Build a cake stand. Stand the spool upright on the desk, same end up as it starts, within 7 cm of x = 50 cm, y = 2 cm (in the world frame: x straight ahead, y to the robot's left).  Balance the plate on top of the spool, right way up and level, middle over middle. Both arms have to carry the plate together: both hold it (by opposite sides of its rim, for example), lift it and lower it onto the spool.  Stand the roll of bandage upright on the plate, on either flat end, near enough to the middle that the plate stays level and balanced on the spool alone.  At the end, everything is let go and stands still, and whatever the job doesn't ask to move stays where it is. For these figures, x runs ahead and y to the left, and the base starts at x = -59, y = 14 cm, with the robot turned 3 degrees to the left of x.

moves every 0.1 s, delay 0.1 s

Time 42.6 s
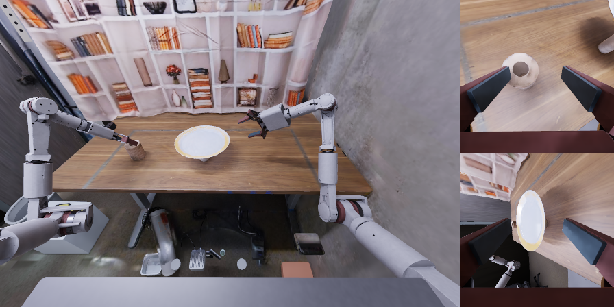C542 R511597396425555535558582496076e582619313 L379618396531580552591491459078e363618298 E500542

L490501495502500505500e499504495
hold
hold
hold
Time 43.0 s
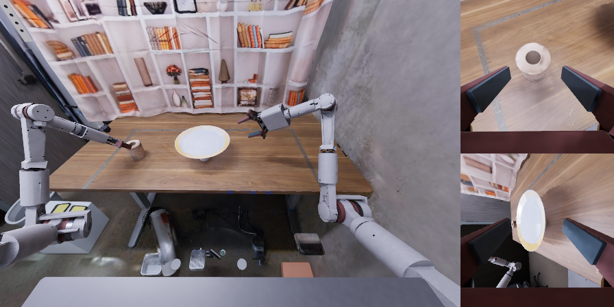C542 R511597396425555535558582496076e582619313 L374619394525580555591500459078e363621295 E500542

hold
L500505504
L500509507
L500510507
L500509507
L501507506
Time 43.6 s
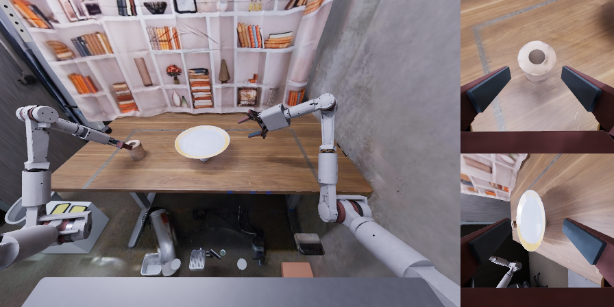C542 R511597396425555535558582496076e582619313 L373621396524580555591500460078e363622294 E500542

L501506505
L502506505
L502506504
L502506503
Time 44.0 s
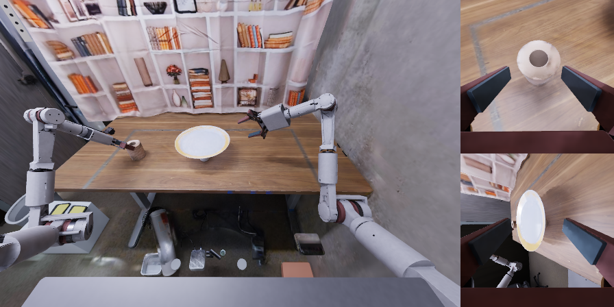C542 R511597396425555535558582496076e582619313 L374625398524580555591500460078e363623294 E500542

L502505503
L502504503
L502504503
L501504503
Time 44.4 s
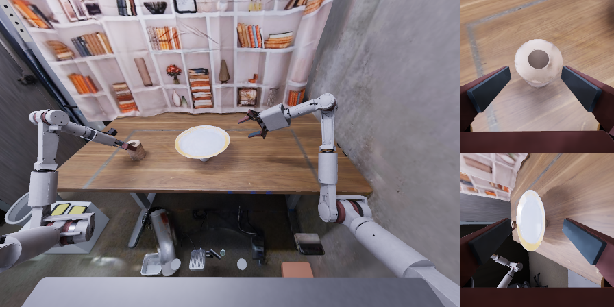C542 R511597396425555535558582496076e582619313 L374627399524580555591500460078e364623294 E500542

L501503502
L501502502
L501503502
L502503502
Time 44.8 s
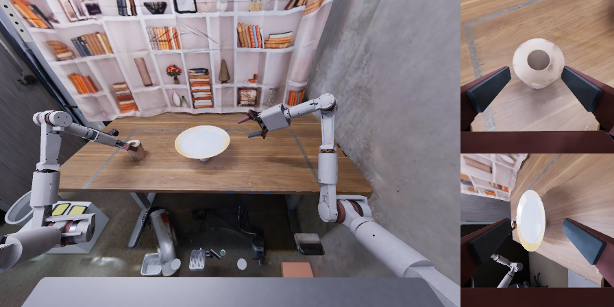C542 R511597396425555535558582496076e582619313 L375628401524580555591500460078e365624294 E500542

L502503502
L501503502
L501502502
L501502502
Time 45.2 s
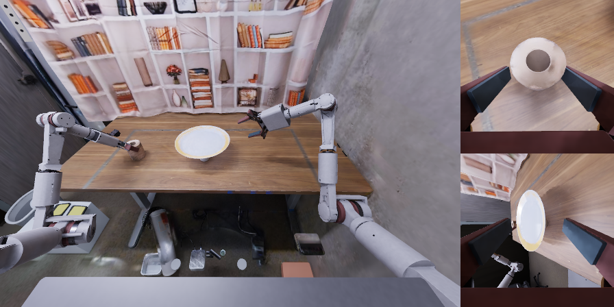C542 R511597396425555535558582496076e582619313 L375630401524580555591500460078e365624294 E500542

L501503502
L501503502
hold
hold
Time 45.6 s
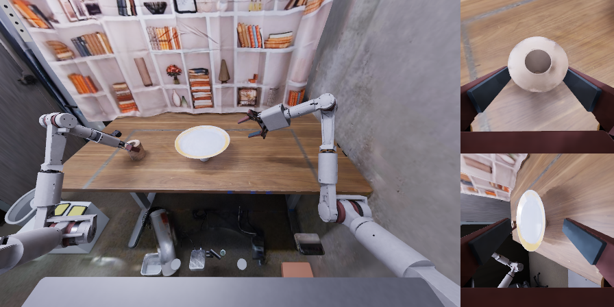C542 R511597396425555535558582496076e582619313 L375631402524580555591500460078e365624294 E500542

hold
hold
L500499500500501499460
L500499500500501499460
L500500500500500500460
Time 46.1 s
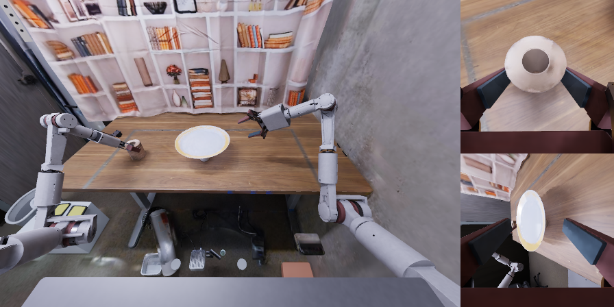C542 R511597396425555535558582496076e582619313 L376631402525580555591500459071e366624294 E500542

L500499500500500500460
L500499500500500500460
L501492500
L502486500
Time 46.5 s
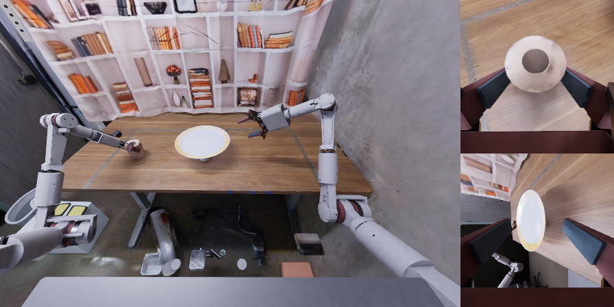C542 R511597396425555535558582496076e582619313 L376631402525580554591500459071e366624294 E500542

L509479500
L518474500
L528466500
L535459500
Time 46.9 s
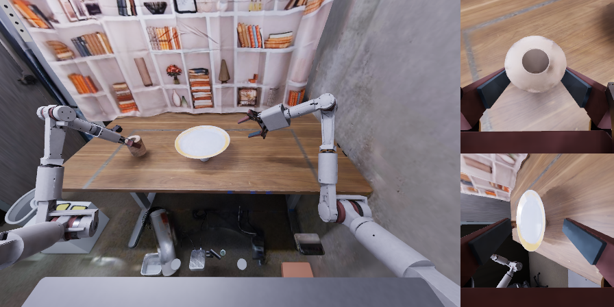C542 R511597396425555535558582496076e582619313 L381623402524581554591500459071e367621299 E500542

L538456500
L537456500
L536458500
L535459500
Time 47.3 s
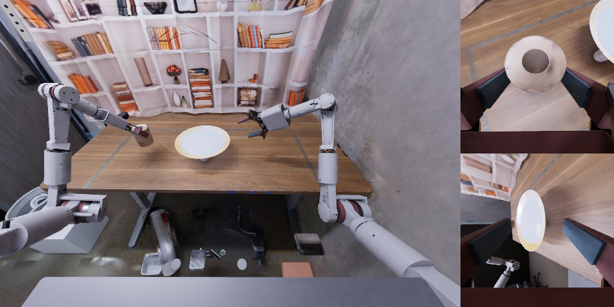C542 R512596399425555536558582495076e582618315 L395607405525581554591500458071e372613312 E500542

L520476501
L505492501
hold
hold
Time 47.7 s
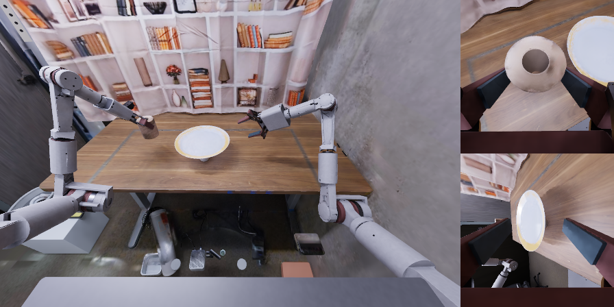C542 R511597396425555535558582496076e582619313 L404597402525580555591500458071e378607315 E500542

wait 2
L518501502500503500490e508499503
L564504505499510499490e527498510
L613506502499517499490e548496516
L637503493500521500490e559494517
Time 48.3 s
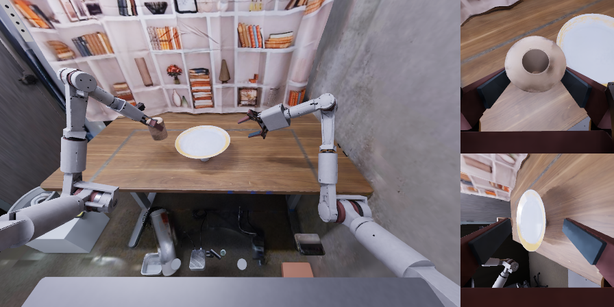C542 R512596399425555536558582495076e582618315 L422599407531581551586499449071e384606321 E500542

L628499485501520501490e557491513
L586497485501513501490e539492508
L535498492500505500490e516496503
L507499499
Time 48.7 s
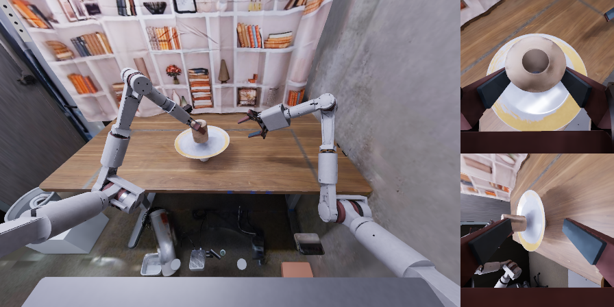C542 R512597396425555535558582496076e582619313 L465599399541580543573500431071e403605322 E500542

hold
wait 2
L500502500
L500504500
L500505500
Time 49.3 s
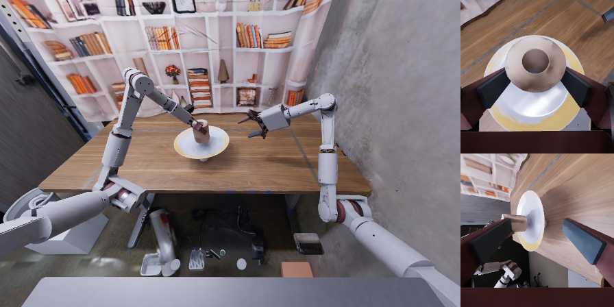C542 R511597396425555535558582496076e582619313 L466599399541580543573500431071e404605322 E500542

L500505500
L499505500
L499504500
L500503500
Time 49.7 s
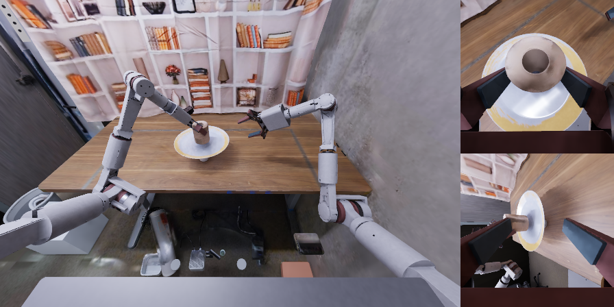C542 R511597396425555535558582496076e582619313 L465601399541580543573499432071e404606321 E500542

L500504500
L500504500
L500504500
L500504500
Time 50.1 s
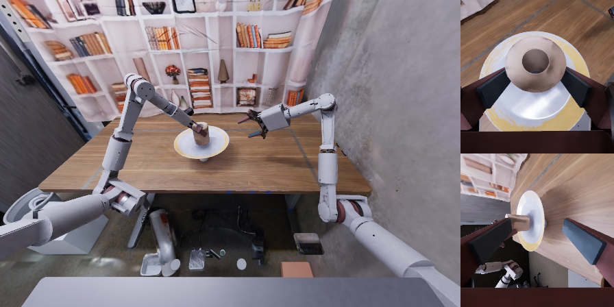C542 R511597396425555535558582496076e582619313 L465603399541580543573499432071e403607320 E500542

L500503500
L500503500
L499504500
L500504500
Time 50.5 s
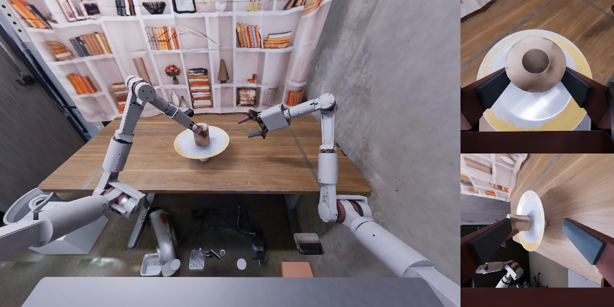C542 R511597396425555535558582496076e582619313 L465604399541580543573499432071e403608320 E500542

L500502500
hold
hold
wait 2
L500500500500500500514
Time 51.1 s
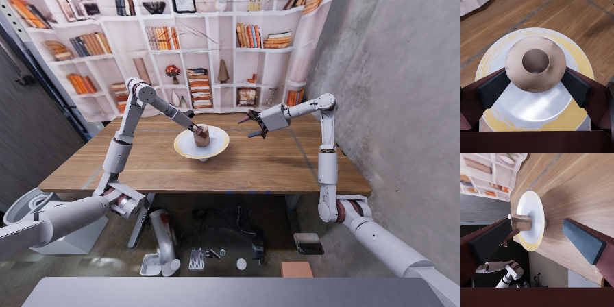C542 R511597396425555535558582496076e582619313 L465605399541580543573499432071e403609319 E500542

L500500500500500500509
L500499500500500500508
hold
hold
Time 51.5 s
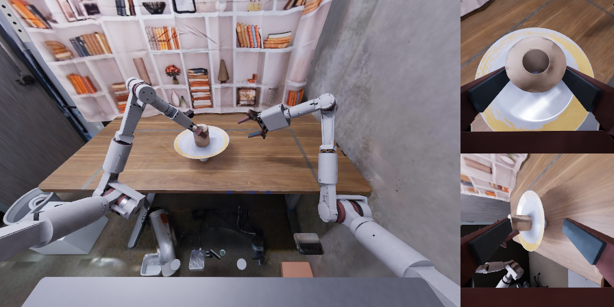C542 R511597396425555535558582496076e582619313 L465605399541580543573499432077e403609319 E500542

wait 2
L497493497
L494486495
L491477491
L489468488
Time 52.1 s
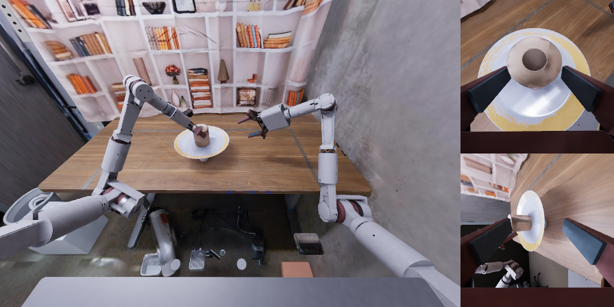C542 R511597396425555535558582496076e582619313 L464602397541580543573500431078e403607320 E500542

L485458485
L483451483
L487462489
L492477494
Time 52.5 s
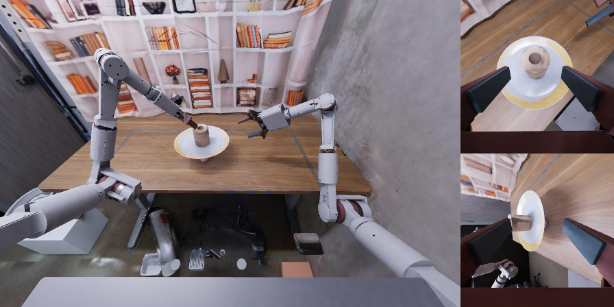C542 R511597396425555535558582496077e582619313 L458585391541580543573500431078e402599324 E500542

L497490497
L499497499
L500499500
hold
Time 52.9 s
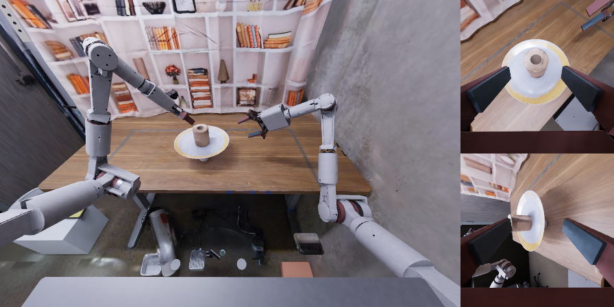C542 R511597396425555535558582496077e582619313 L457582390541580543573500431078e401596325 E500542

hold
hold
hold
hold
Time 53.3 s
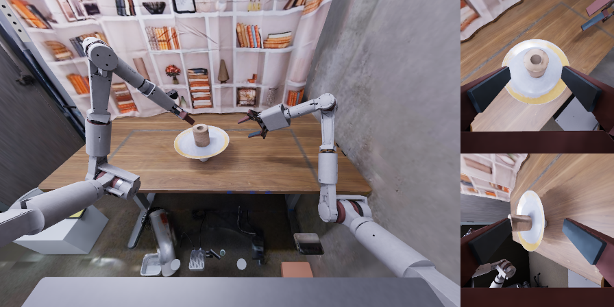C542 R511597396425555535558582496077e582619313 L457582390541580543573500431078e401596325 E500542

hold
hold
hold
hold
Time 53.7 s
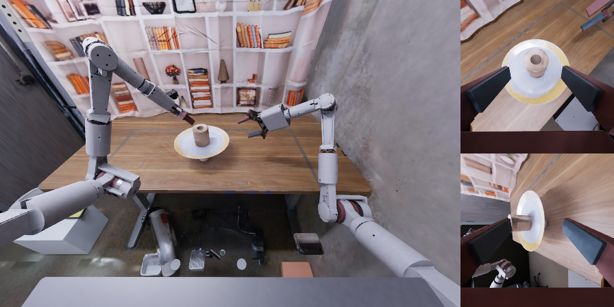C542 R511597396425555535558582496077e582619313 L457582390541580543573500431078e401596325 E500542

hold
hold
hold
hold
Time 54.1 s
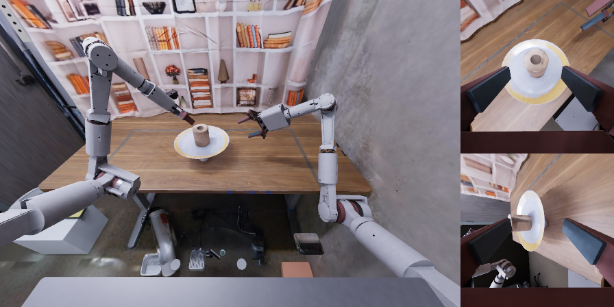C542 R511597396425555535558582496077e582619313 L457582390541580543573500431078e401596325 E500542

done
